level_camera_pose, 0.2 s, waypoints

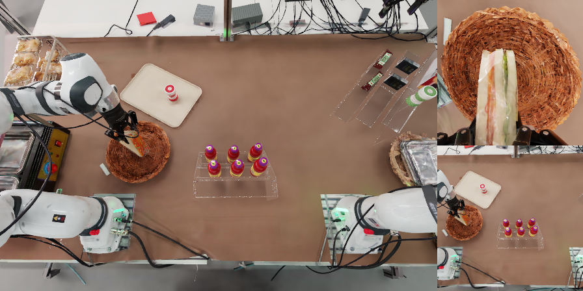R -380 774 302, 10 94 -33, 49 24 84, 45. Camera 932, -2 95 32, 100 2 0
R405694325510594467549524584045

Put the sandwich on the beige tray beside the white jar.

R407692334509594466553525581005
